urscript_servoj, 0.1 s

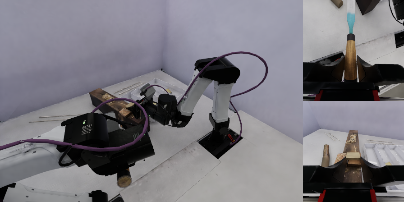R joints 60 100 29 75 44 -5, 305 -22 142, 96 26 6, 26 -97 3, 43. L joints -110 45 56 -90 -41 -91, 44 173 183, 58 -35 -73, -32 -93 19, 33. Camera -251 274 633, 65 -47 -60, -59 -81 0
servoj([1.0405, 1.7432, 0.5051, 1.3154, 0.7752, -0.0894]) # right
rq_move(138) # right
servoj([-1.9225, 0.7929, 0.9818, -1.5654, -0.7222, -1.5814]) # left
rq_move(165) # left

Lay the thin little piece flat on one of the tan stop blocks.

servoj([1.0416, 1.7471, 0.4949, 1.3762, 0.8121, -0.0868]) # right
rq_move(167) # right
rq_move(255) # left
